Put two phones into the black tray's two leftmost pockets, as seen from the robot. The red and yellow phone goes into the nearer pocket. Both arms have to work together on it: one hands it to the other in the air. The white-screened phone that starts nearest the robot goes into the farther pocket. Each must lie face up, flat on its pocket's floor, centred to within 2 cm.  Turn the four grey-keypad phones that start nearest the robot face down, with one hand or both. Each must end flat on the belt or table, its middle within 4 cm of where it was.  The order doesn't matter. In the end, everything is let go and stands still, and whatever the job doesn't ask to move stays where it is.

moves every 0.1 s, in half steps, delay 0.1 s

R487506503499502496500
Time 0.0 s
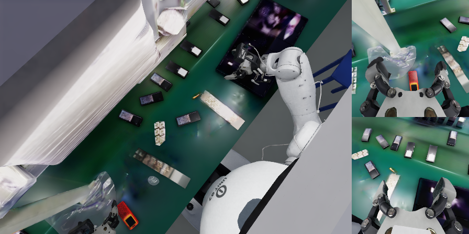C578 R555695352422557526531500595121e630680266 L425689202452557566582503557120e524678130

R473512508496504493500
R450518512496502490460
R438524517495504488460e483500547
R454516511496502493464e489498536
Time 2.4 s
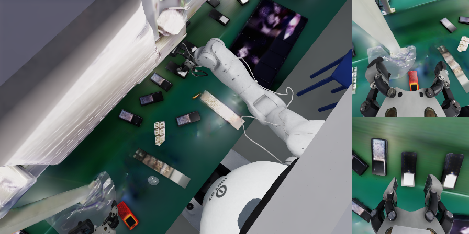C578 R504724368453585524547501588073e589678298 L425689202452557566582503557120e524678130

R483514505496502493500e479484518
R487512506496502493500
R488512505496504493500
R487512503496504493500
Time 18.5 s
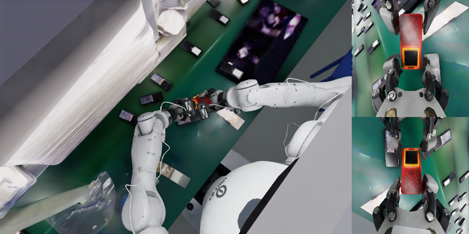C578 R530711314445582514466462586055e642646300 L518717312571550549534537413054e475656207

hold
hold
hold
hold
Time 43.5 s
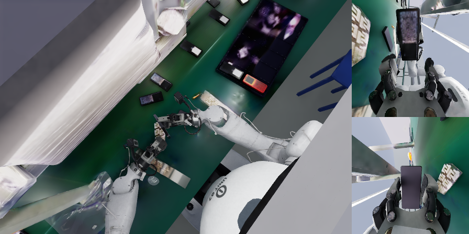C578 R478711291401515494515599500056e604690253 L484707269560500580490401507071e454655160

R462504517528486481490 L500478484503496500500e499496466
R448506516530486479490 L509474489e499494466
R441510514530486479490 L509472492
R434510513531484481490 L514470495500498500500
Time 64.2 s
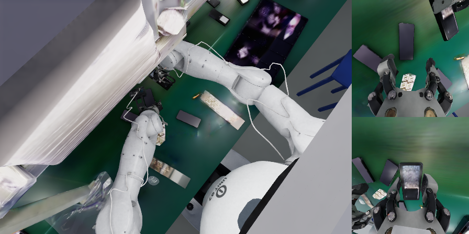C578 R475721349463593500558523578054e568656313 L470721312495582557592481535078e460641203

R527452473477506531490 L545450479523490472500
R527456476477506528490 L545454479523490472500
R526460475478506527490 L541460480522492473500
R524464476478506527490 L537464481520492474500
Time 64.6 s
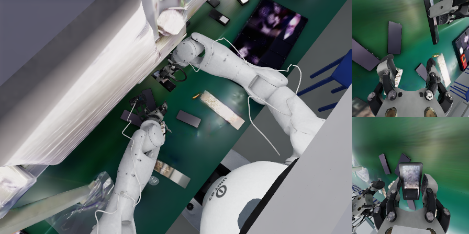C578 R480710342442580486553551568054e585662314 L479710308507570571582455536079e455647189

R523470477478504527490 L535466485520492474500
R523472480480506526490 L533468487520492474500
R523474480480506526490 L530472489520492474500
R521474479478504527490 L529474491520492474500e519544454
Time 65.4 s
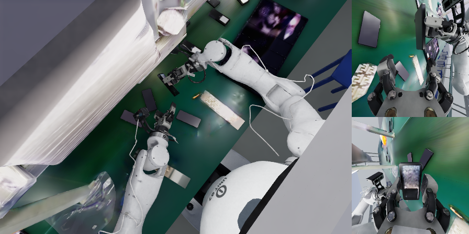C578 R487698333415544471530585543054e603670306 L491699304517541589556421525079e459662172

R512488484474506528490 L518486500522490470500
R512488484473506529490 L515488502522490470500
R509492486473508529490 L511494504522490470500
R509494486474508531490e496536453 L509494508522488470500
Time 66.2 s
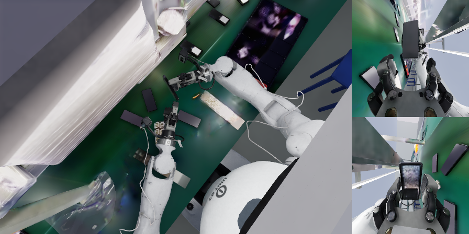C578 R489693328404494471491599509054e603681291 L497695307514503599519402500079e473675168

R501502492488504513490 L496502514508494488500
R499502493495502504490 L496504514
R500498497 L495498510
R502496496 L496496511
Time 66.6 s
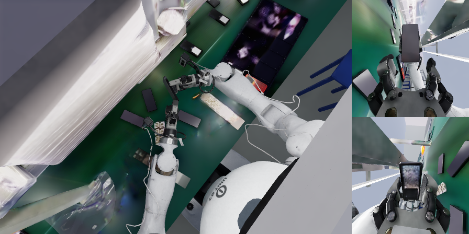C578 R489694326405488473486599504054e602683288 L497695309512499599514401497079e477677170

R502498493 L496498511
R502498496 L495496510
R500498497 L495496507
R499498496 L495498510
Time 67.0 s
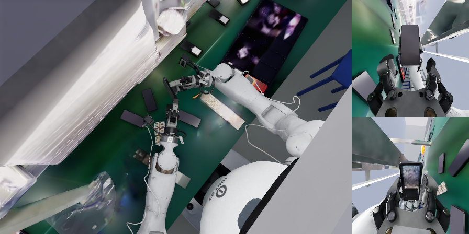C578 R489694325405488473486599504054e602683288 L497695311512499599514401497079e478677172

R499498496 L497498508500500500460
L495496504500500500460
L494496502502498499468
L494494502502498499479
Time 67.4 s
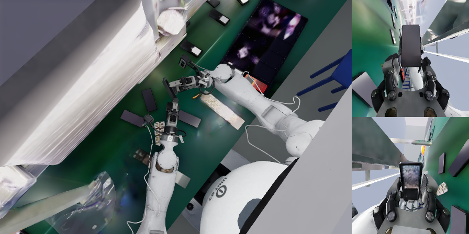C578 R489694325405487473486599504054e602684287 L497696312512499599514401497057e478677173

L494494502502498499479
L496494501500500500479
L496494501
L496496501
L496496501
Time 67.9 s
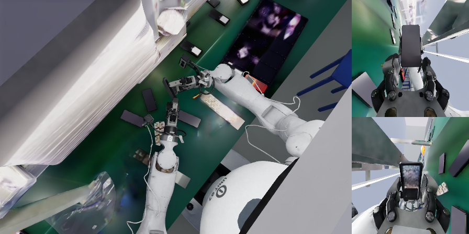C578 R489693325405487473486599504054e602684287 L497695312513499599514401497057e477677173

L496498501
L496498501
L496498501
R502502499500500500519 L496498501
R502502499500500500519
R502502499500500500516
L509506498
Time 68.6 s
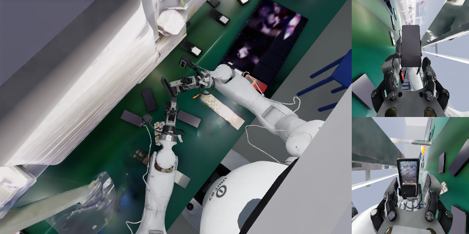C578 R489694324405487473486599504072e603684287 L496694312511498599514401497057e477677173

R514500507 L499506496
R528502510 L488504492
R537502512 L476506497497500508490
R539502511 L474504504493502519490
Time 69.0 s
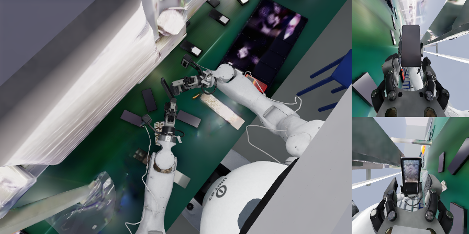C578 R493694325405487473486599504072e605683287 L494695311512500599515401498057e476676173

R538496507 L476514515489504530490
R536492505 L479524524486506536490
R535488504 L481534533483506536490
R534486502 L482534537485506537490
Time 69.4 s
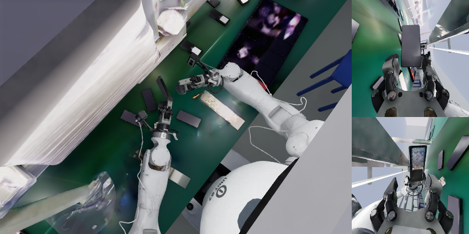C578 R500693326405487473485599504072e610682286 L489700315514512598538408506057e472672177

R530486501 L485536537486506536490
R527486498 L486538536485506534490e503486546
R523488499 L489540533486506533490e507488544
R520488498 L488538532487504530490
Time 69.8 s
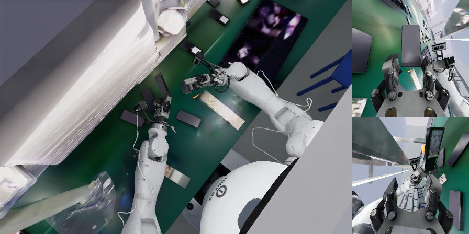C578 R505690326405487473485599504072e615681285 L486707322513525596559421513057e471668186

R520488498 L489540530486506533490
R517488498 L491536529486506533490
R516490500 L491536526485506534490
R514490498 L493536525485506534490
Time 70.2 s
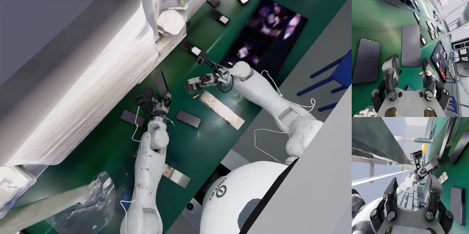C578 R508688325405487473485599504072e618680284 L484714327510536593575435517057e472665194

R513490499 L496534522485506534490
R510492499 L496532520486504533490
R508492501 L496530514486504533490
R508494501 L498530513486506533490
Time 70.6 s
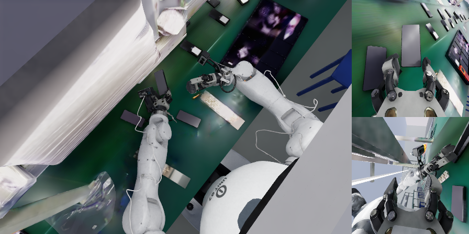C578 R511687324405487473486599504072e620680283 L483722332502548588589459520057e475661203

R507494502 L496526511486506533490
R506496500 L497524508486506533490
R503496500 L498522507488506532490e524494524
R503496500e509492508 L500520506488504532490e527496524
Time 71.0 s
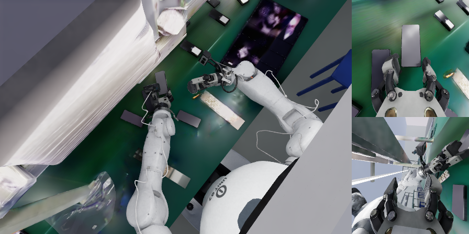C578 R511686324405487473486599504072e621679283 L482726333494555583597484518057e478658209

R503496503e509492508 L500520503488502526490
L501520502489504523490
L498516501493502514490
L498512501500500506490
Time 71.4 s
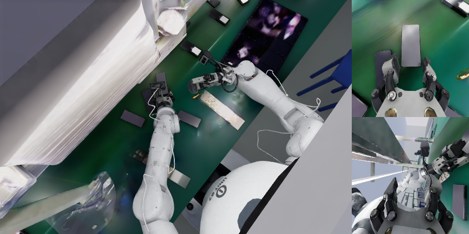C578 R512686325405487473486599504072e622678284 L482730334487559580599499517057e482657212

L499510498
L503512497
L504512499
L503514500
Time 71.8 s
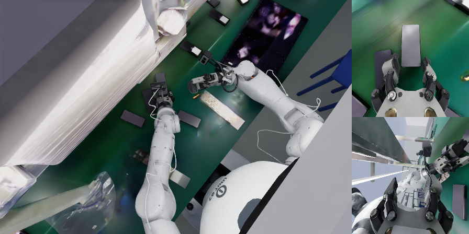C578 R512686325405487473486599504072e622678284 L482732334486558580598499517057e484658213

L502514499
L502510499498502501514
L503504497498502501507
L502502499498500501505
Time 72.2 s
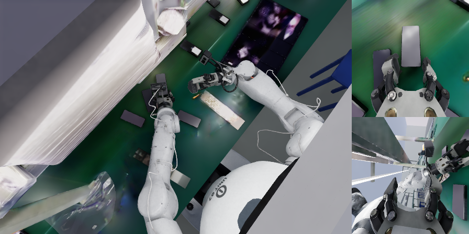C578 R512686325405487473486599504072e622678284 L482733334487559580599499517065e486658214

hold
hold
hold
hold
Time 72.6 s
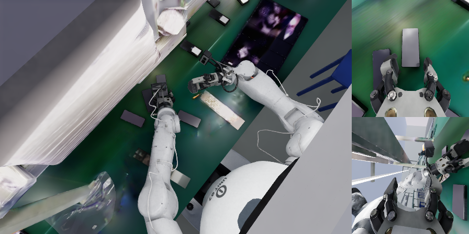C578 R512686325405487473486599504072e622678284 L482733334487559580599500517064e485658214

L500486500
L500470500
L502446496502502499516
L504432489502500499516
L506434476502500499510
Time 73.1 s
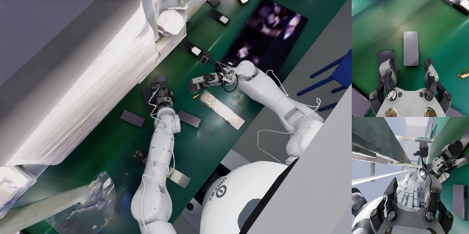C578 R512686325405487473486599504072e622678284 L481725332486560579598501517077e478656210

L514440467
L509460468
L507472478
L504486489
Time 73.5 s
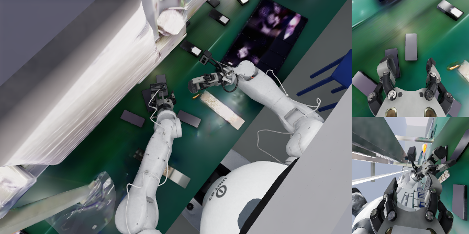C578 R512686325405487473486599504072e622678284 L483717326486559579599500517079e470654205

L502494496e499508493
Le503508495
hold
hold
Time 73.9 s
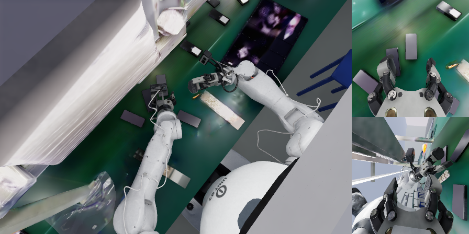C578 R512686325405487473486599504072e622678284 L483716326486559579599500517079e469655203

hold
hold
hold
hold
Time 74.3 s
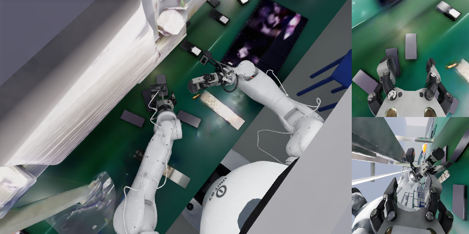C578 R512686325405487473486599504072e622678284 L483716326486559580599500517079e469655203

hold
hold
hold
hold
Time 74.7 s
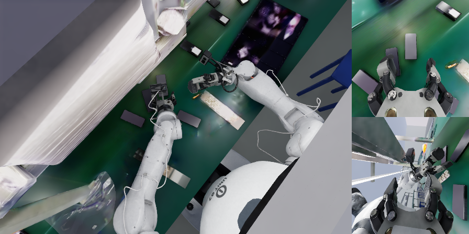C578 R512686325405487473486599504072e622678284 L483716326487559580599500517079e469655203

hold
hold
hold
hold
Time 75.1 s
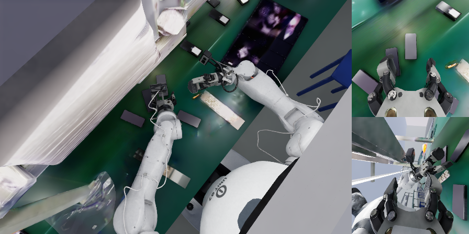C578 R512686325405487473486599504072e622678284 L483716326487559580599500517079e469655203

done
